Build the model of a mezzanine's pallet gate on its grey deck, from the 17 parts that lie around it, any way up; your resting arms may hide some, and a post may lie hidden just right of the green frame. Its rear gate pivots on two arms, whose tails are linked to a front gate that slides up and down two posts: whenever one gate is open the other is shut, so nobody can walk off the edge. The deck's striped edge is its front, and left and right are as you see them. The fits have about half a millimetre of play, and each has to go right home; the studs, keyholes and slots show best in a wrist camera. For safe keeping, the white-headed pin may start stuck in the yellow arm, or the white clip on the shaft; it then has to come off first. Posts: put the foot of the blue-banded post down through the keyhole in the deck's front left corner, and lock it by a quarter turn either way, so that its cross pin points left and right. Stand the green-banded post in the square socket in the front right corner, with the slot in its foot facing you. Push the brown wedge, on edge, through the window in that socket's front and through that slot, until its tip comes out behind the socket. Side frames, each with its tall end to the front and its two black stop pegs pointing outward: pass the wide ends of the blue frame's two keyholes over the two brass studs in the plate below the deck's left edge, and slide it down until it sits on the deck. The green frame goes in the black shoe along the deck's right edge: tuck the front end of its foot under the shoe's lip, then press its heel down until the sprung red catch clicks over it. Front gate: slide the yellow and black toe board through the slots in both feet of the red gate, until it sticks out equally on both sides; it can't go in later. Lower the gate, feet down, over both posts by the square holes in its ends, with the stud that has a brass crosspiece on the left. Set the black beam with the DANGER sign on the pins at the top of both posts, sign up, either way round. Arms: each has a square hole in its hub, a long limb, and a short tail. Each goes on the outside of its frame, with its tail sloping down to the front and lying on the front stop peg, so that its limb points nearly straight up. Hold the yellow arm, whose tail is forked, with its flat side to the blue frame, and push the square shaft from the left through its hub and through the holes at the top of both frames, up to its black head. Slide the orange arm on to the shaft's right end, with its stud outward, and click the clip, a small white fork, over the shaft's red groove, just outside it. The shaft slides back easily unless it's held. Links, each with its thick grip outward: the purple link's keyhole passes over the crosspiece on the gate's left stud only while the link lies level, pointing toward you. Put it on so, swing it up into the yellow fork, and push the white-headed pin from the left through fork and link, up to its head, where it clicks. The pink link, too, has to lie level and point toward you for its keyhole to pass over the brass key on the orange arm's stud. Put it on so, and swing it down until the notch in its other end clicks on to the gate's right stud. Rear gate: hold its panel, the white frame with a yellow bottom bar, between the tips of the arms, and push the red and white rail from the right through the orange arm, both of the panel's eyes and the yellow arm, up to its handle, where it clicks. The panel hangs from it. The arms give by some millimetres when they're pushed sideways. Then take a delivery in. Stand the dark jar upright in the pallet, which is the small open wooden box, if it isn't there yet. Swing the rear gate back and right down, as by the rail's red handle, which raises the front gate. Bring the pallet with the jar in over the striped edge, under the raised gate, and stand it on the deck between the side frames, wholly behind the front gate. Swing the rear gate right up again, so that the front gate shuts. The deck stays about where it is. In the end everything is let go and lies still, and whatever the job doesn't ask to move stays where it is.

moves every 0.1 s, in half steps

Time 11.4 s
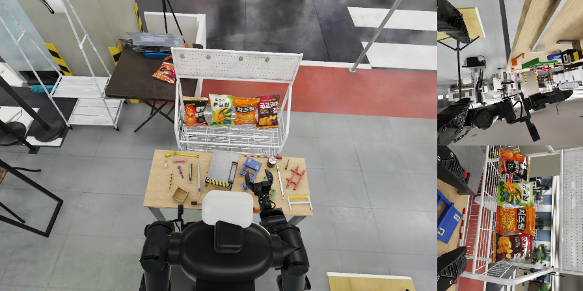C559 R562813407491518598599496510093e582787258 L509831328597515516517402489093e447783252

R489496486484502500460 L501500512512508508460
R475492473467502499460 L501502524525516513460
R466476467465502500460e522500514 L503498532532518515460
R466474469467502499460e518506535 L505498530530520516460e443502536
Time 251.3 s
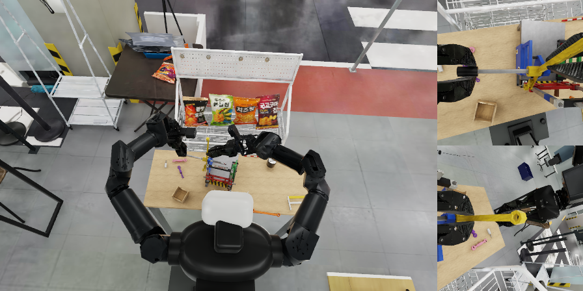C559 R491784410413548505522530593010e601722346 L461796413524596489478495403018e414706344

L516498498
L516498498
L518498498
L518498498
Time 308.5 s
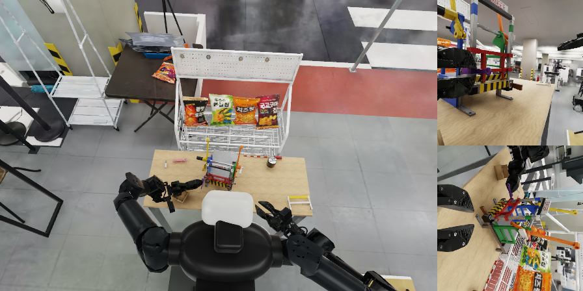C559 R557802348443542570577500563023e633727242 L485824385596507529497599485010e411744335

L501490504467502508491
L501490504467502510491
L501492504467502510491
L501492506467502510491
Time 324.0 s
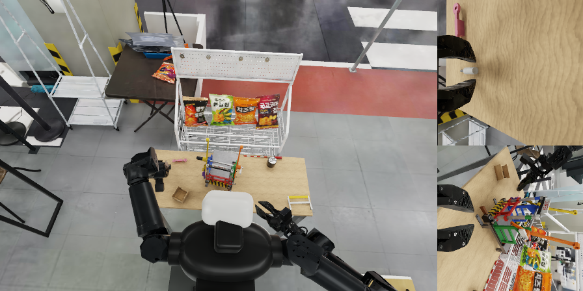C559 R557802348443542570577500563023e633727242 L424848421498586550400500497030e427712352

L502500500500498500466
L500500500500500500475
L498500500500500502489
L498500500500500502489
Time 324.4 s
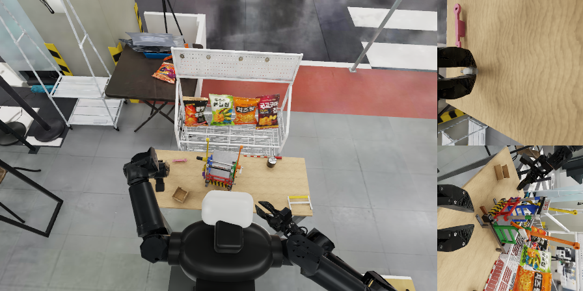C559 R557802348443542570577500563023e633727242 L424848421498586550400500496012e428712352

L498500498500500500489
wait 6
L505466497503508503490
L513432495506516507490
L522434497510524508490
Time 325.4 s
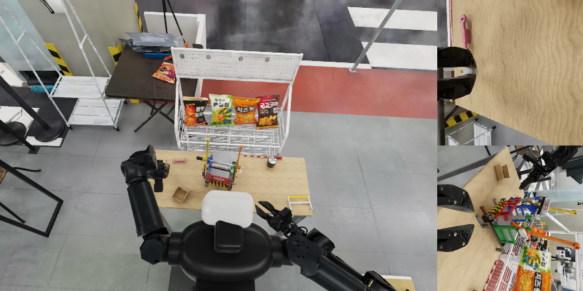C559 R557802348443542570577500563023e633727242 L426840420500585553400497504012e427706351

L526456496515530511490
L527476486513532511490
L529478483511532512490
L526474488513532511490e499488496
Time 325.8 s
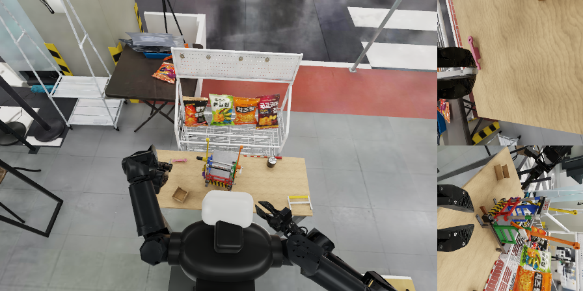C559 R557802348443542570577500563023e633727242 L432834418507580560405488527012e430701351

L528476487513534511490e495490497
L524476488513532511490
L526476488513532511490
L528478487513532511490
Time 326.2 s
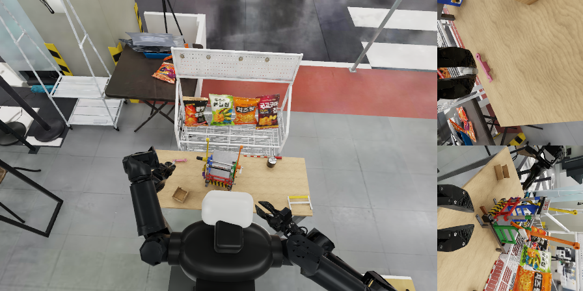C559 R557802348443542570577500563023e633727242 L439829415517574565415477548012e430700351

L526478486513532511490e502496500
L526478486513532511490e498496498
L524476490512530509490
L526476490513532511490
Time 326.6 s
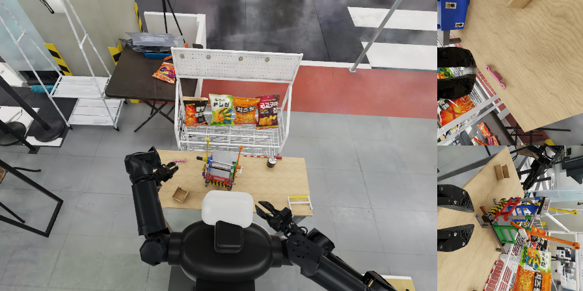C559 R557802348443542570577500563023e633727242 L444825413525571566428468562012e432699352

L528476489515532511490
L526478490513532511490e493492497
L526480490513534511490e484488493
L528470498517532511490
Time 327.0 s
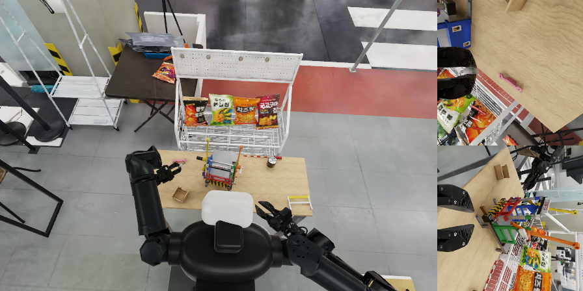C559 R557802348443542570577500563023e633727242 L450821409536567565448457574012e432698352

L530472495515532511490
L531474491513532511490e495484495
L527472494515532511490e483480489
L530468497516532509490
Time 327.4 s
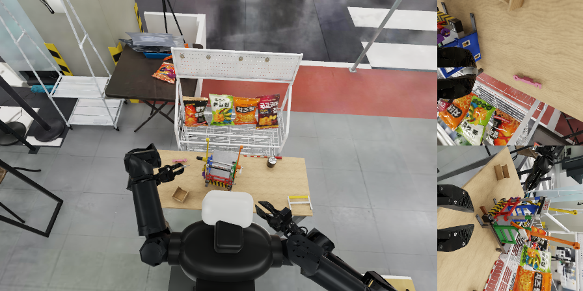C559 R557802348443542570577500563023e633727242 L457815406547564561473445579012e432695351

L532472497516534509490
L532474495515534511490
L527476494515532511490e487476489
L529474493515532511490e478472485
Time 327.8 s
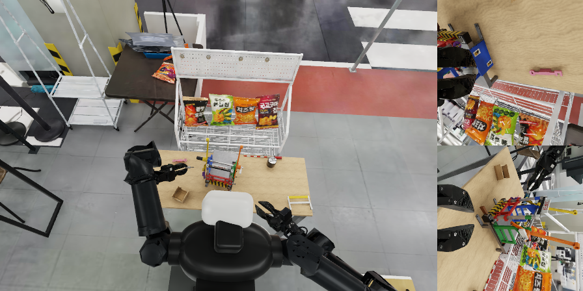C559 R557802348443542570577500563023e633727242 L463811403556562554497436577012e433692350

L534468496514530509490
L538476495512522506490
L530486497507514503490e492486492
L525492494502508502490e479490490
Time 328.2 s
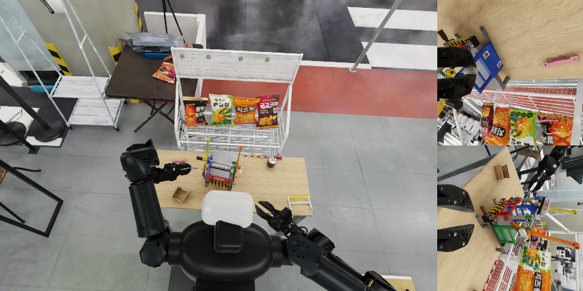C559 R557802348443542570577500563023e633727242 L468808402561562549511432572012e432688349

L521488501504504501490
L520492499504506501490
L518494498502506502490e488496494
L516494498502506502490e482494492
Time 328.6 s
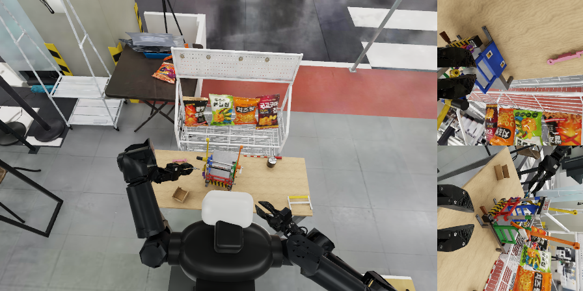C559 R557802348443542570577500563023e633727242 L471807401562562548515431571012e431687347

L518490500504504499490
L513494501
L509496502
L505496503e491500498
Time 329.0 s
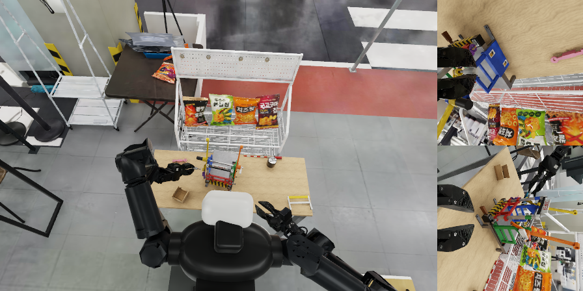C559 R557802348443542570577500563023e633727242 L473806400563562548515430570012e429686347

L505496503e491500498
L503496503
L503498503
L503498503
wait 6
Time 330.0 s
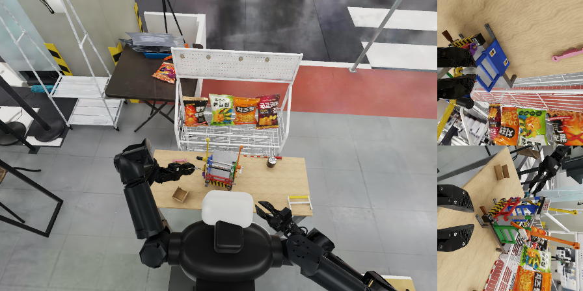C559 R557802348443542570577500563023e633727242 L474806401563561548515430570012e429686346

L500502502
L502506502500502502490
L502506502
hold
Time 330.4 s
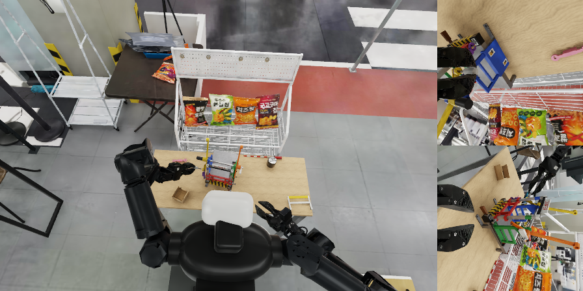C559 R557802348443542570577500563023e633727242 L474806401563562548516430569012e429686347

hold
hold
hold
hold
hold
L502500498
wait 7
L500498500500498500490
L502498500
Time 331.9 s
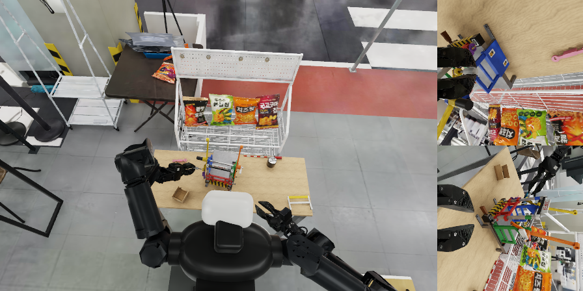C559 R557802348443542570577500563023e633727241 L474807401562562548516430570012e429686347

L504498499
L504498499e487500495
L506498499e484500493
L506498499
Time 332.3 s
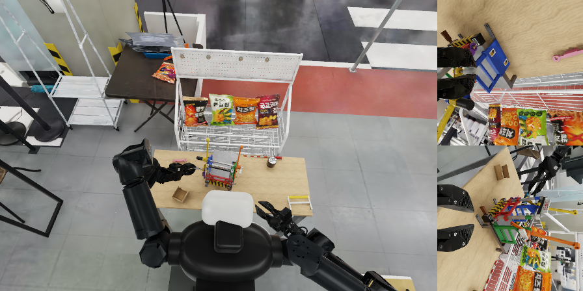C559 R557802348443542570577500563023e633727241 L475806400562562548516430570012e428686346

L510500498
L512500497
L513500495
L514500497
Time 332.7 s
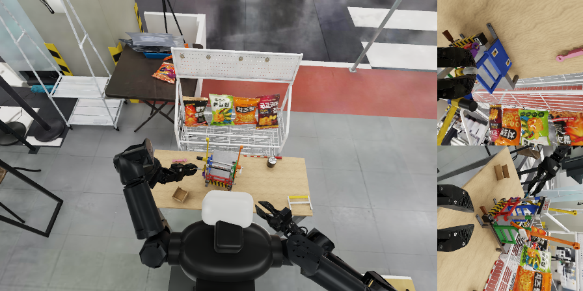C559 R557802348443542570577500563023e633727241 L477807400562562548516430570012e428685346

L514500497e491500496
L514500497e487500495
L515498494
L518498496
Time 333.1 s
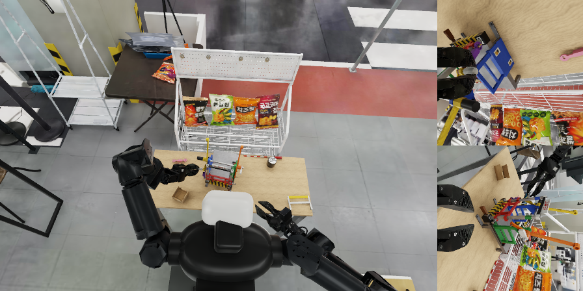C559 R557802348443542570577500563023e633727241 L480806399562562548516430570012e428685346

L514500497
L508500498
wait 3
L496500501
L490500502
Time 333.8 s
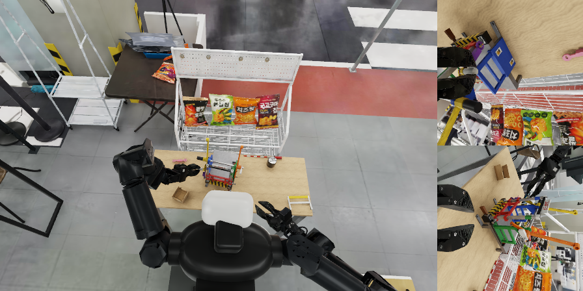C559 R557802348443542570577500563023e633727241 L481806399562562548516430570012e428685346

L490500502
L492500502
L496500501
L496500501
L496500501
L496500501
L497500503
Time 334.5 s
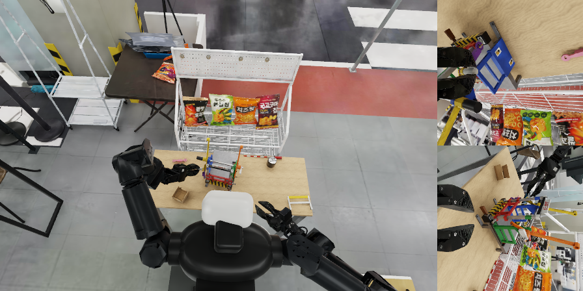C559 R557802348443542570577500563023e633727241 L480806399562562548516430570012e428685346

hold
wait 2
L498500500500500500516
L500500500500500500516
L500500500500500500514
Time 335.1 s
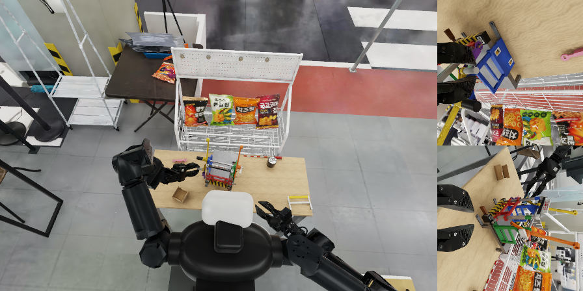C559 R557802348443542570577500563023e633727241 L480806400562562548516430570023e428685346

L500500500500500500506
hold
hold
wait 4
L492492492
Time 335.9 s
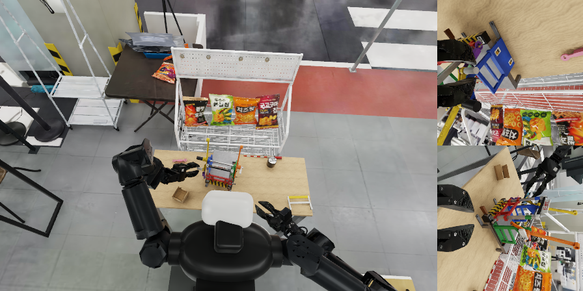C559 R557802348443542570577500563023e633727241 L480806399562562548516430570027e427685345

L484482485
L468468475
L458456469
L462484496491486498500
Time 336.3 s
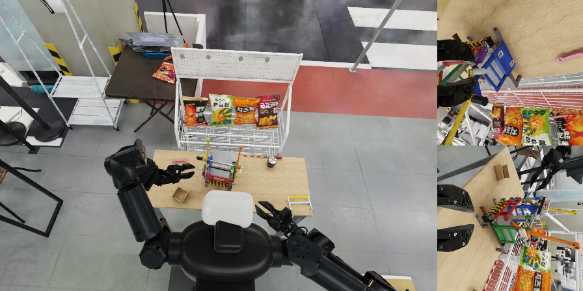C559 R557802348443542570577500563023e633727241 L474801395562562547516430570027e424680342

L473514527482474494500
L479530535478472493500
L481534535478472493500
L481532535480472492500
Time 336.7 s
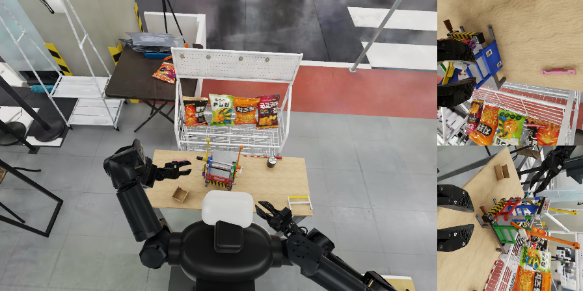C559 R557802348443542570577500563023e633727241 L469805401555567550498441581027e422682342

L483532533480472492500
L483532533478472493500
L483534533478472493500
L479534535480470492500
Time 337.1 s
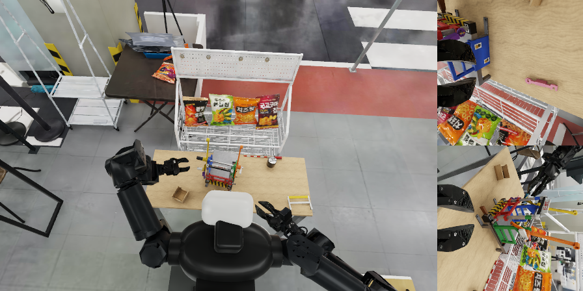C559 R557802348443542570577500563023e633727241 L464811409549572550478455586027e422687344

L481534535478470493500
L483534535478472493500
L483532535480472492500
L483534533478472495500
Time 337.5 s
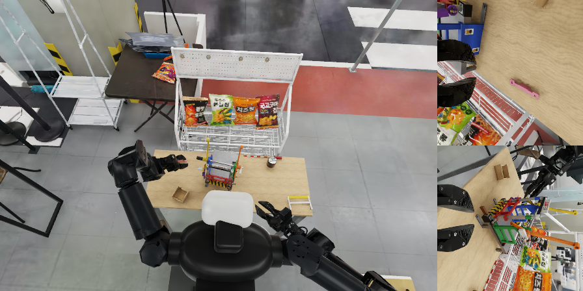C559 R557802348443542570577500563023e633727241 L460818416542577548457471585027e422692346

L483534533478472493500
L486530536480472492500
L483534535478472493500
L487534534478474493500
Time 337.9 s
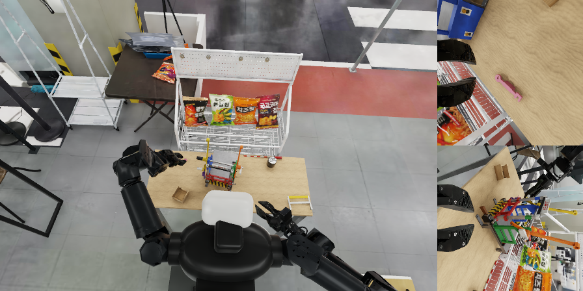C559 R557802348443542570577500563023e633727241 L455825423536583543438487577027e424698348

L487534534480474494500
L494522520489484496500
L505524511493494497500
L504530507494496499500
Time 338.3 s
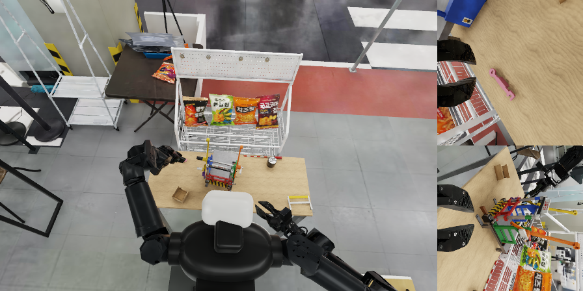C559 R557802348443542570577500563023e633727241 L453830429533586539428496569027e427705351

L506530507496496499500
L505526503496496499500
L505522503
L505518503498498498500
